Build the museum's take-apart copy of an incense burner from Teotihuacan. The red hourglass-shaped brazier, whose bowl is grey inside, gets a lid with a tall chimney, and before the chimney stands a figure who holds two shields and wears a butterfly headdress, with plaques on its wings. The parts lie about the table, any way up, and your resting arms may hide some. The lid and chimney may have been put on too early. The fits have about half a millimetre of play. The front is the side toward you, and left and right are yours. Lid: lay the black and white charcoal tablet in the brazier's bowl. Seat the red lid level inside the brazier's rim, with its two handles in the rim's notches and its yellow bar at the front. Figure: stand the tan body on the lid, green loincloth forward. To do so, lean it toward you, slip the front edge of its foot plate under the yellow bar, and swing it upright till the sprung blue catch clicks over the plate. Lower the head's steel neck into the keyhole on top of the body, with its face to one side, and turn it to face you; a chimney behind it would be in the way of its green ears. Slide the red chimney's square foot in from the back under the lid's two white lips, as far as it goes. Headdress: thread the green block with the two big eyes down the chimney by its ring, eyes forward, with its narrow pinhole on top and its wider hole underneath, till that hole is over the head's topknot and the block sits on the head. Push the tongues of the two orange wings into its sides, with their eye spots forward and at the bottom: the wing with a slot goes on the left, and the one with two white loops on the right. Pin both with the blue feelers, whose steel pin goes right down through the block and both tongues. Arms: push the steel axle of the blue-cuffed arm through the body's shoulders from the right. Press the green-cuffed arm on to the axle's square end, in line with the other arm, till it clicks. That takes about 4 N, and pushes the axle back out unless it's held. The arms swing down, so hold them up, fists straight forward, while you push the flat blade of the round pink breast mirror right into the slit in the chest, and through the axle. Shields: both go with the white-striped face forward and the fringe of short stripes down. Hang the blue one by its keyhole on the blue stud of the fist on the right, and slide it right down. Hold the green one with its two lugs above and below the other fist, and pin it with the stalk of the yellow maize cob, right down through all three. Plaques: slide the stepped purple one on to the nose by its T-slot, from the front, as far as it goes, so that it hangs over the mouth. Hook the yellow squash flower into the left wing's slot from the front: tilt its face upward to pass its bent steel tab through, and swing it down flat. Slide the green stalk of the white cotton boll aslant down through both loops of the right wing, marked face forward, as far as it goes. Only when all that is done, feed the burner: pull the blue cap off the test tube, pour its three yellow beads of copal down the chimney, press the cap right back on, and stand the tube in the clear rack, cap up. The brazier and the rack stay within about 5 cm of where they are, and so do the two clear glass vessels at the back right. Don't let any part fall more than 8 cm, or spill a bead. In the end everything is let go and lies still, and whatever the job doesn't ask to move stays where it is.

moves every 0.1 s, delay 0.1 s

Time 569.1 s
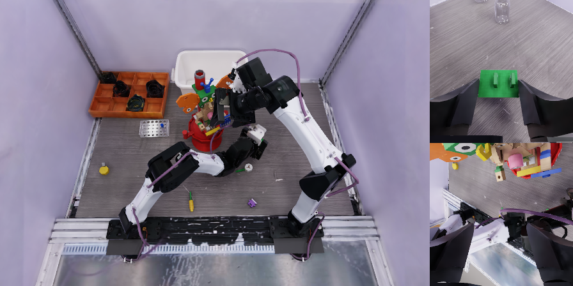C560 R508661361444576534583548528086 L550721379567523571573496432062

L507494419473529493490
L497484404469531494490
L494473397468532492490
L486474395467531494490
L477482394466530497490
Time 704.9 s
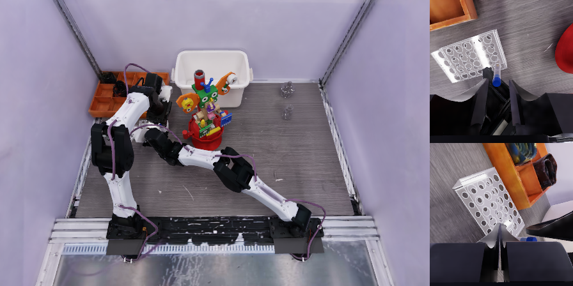C560 R435726399447532579546433558000 L443717399508594534597501475034

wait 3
R501502500 L497500500
R501504500 L495501500
R501504500 L494501500
R501504499 L493502499
R501504499 L494502498
R501504500 L495501498
R501504500 L495499500500500500467
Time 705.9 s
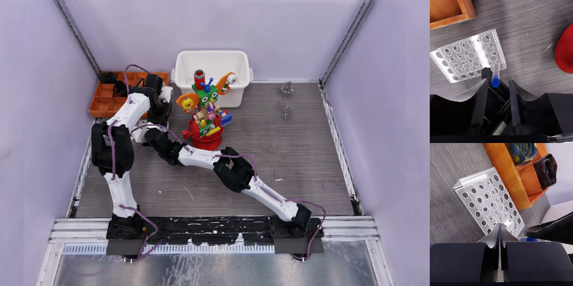C560 R435726399447532579545433558000 L443718398508594533597500475034

R501504500 L496498501501500500467
R501504499 L496498501501500500479
R501504500 L497498500500500499489
R501504500 L497498500500500499489
R501504500 L497498500500500500489
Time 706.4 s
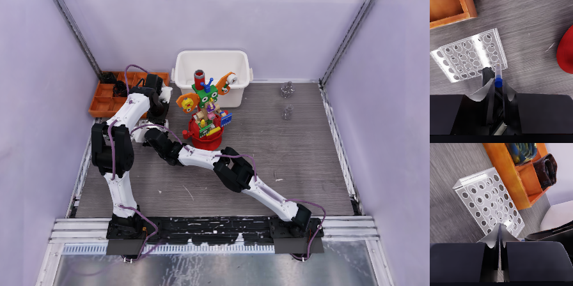C560 R435726399447532579545433558000 L443718398508594533597501476012

R501504499 L498498500
R501504499 L499498500
R501504500 L499495500
R501504500 L499491500
R501504500 L499488500
R501504499 L499484500
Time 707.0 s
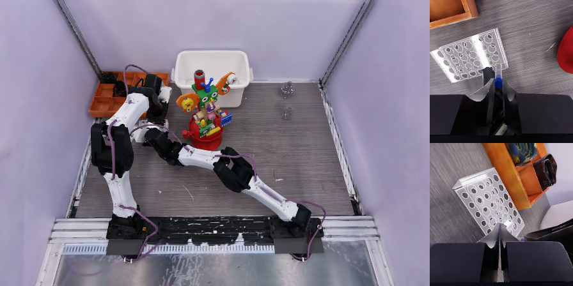C560 R435726399447532579546433558000 L442718398508594533597501476012

R501503499 L500481500
R501504499 L500479500
R502503499 L500479500
R502503500 L500479500
R501503499 L500479500
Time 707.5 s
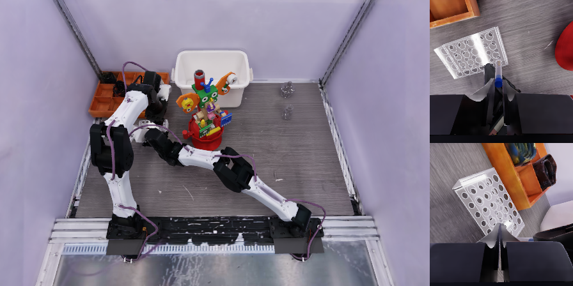C560 R435726399447531579546433558000 L442714398508594533597501476012

R501504499 L500479500
R501498497 L500478499
R500493496 L500477499
R501487495 L500475500
R503482495 L501476499
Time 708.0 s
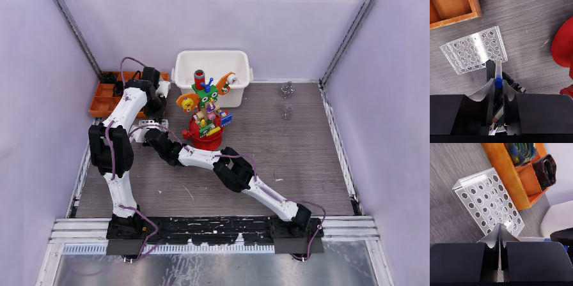C560 R435726399447531579546433558000 L442708398508594533597501476012

R507477491 L501481499
R509472487 L500488498
R510468485 L500492498
R507465486 L501492499
R502465489 L501492500
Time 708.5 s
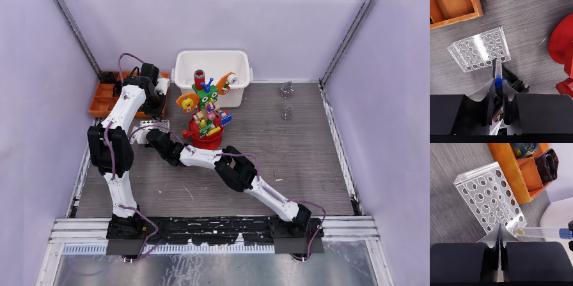C560 R438726396448536578543432560000 L442706398507594532597501476012

R501462491502500504500 L501492501
R500460492502501505500 L501494501
R500458491502501505500 L501496500
R499455491503501505500
R499453491503501506500
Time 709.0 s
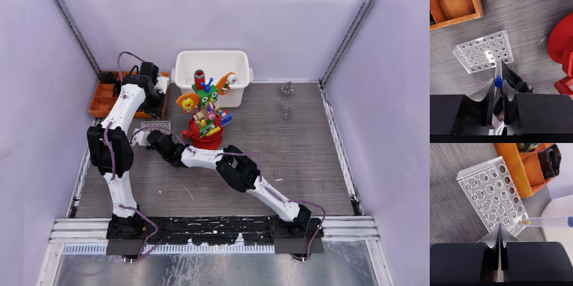C560 R440726394449538577541432561000 L442704398508594533597501476012

R499452492503501506500
R497452494504501507500
R496452497504501508500
R495452498504501508500
R494452498504501509500
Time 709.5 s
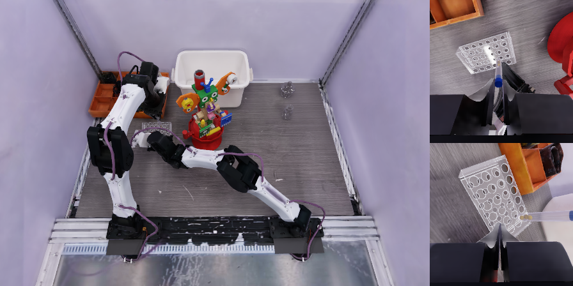C560 R441726392450540577540432562000 L442704398508594533597501476012

R494452498504501509500
R494453499505501509500
R494457500505501508500
R496468501504501506500
R498483503502501504500
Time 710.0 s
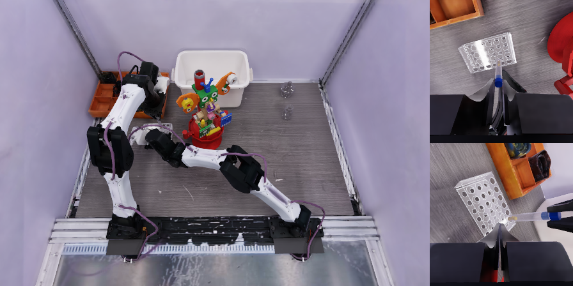C560 R440715391448535578543432560000 L442704398508594533597501476012

R498496503
R498502503
R498502503
R498502503
R498502503
R498502503
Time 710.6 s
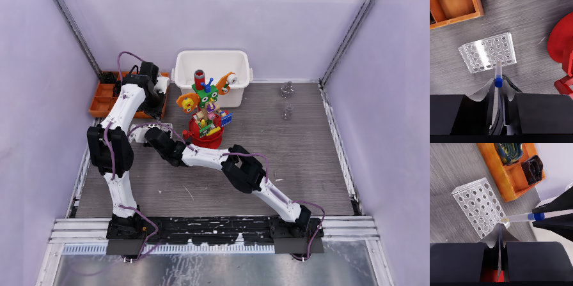C560 R440713391448534578545433559000 L442704398508594533597501476012

R499502502
R499505502
R500508501
R501508501
R501509500
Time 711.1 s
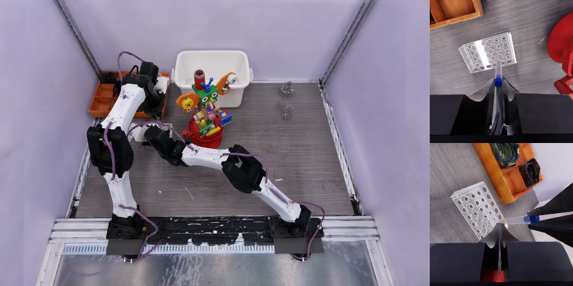C560 R439712391447532579546433558000 L442704398508594533597501476012

R501508500
R500507499
R500504499
R500502499
hold
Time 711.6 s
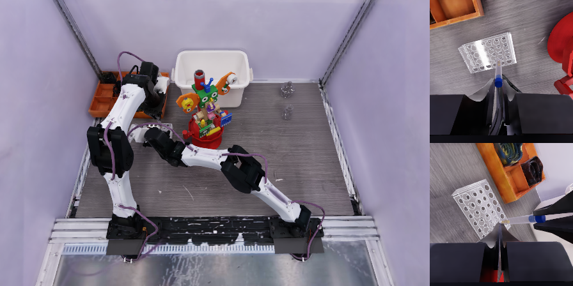C560 R439714391448533578545433559000 L442704398508594533597501476012

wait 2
L508489508506503493490
L516478516511505487490
L522458509515506482490
L524439500517507479490
L529425479516508478490
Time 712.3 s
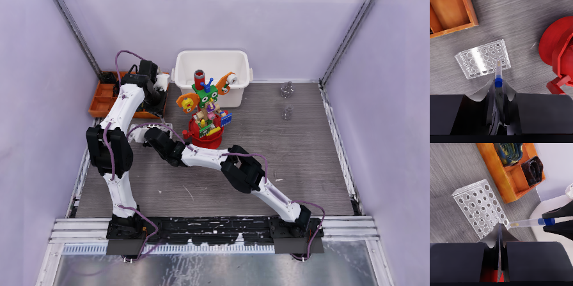C560 R439714391448533578545433559000 L445700400516591538596494473012

L535422463514509479490
R499494492501500504540 L538430448509511479490
R497488484502500508540 L538443437503511481490
R499484462503499511540 L539457428498512481490
R501476441503498513512 L536465424495512482490
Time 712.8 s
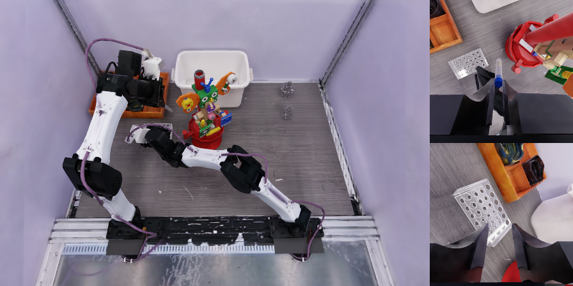C560 R440716390448533578546434559040 L455668388540574555590481460012

R504463422502496515508 L532469422495512482490
R505451416502494519500 L530468421496512482490
R521456419497492516500 L531471426498512483490
R536469424491491511500 L532474432500512483490
R556473443484492506500 L528487447498511487490
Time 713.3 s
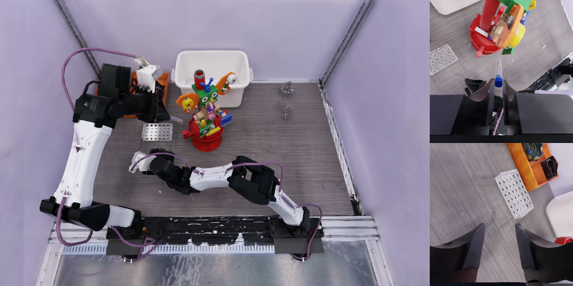C560 R446715357437533571543439567050 L465649358562559552577468445012

R565471455479492504500 L523497460496510491490
R559452464479485512500 L517504481495507494490
R550438464480478520500 L512509493495504497490
R545422483493474530500 L509511499495503498490
R542413497505472537500 L508509500496502498490
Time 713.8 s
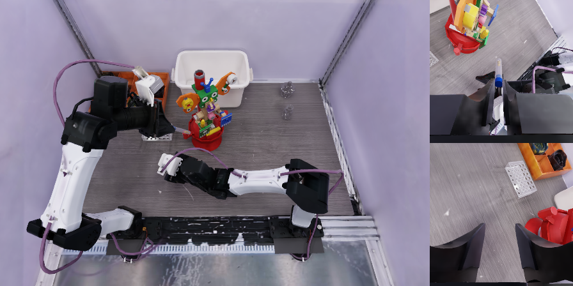C560 R466697345424534555541460582050 L469646348569554548571463440012

R539415501519472538500 L508508501496502498490
R536415499530472537500 L507508501496502498490
R536427491536477529500 L506507500497502498490
R539437487537481524500 L505504501498502499490
R535455487530488516500 L503502501
